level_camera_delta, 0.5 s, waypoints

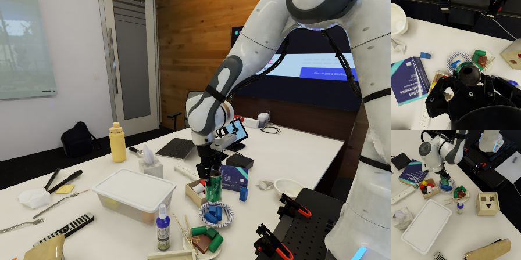R 86 451 659, 24 96 -17, -58 0 -82, 68. Camera 642, 1 34 94, 100 -3 0

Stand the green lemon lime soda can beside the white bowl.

R717538534502513503499
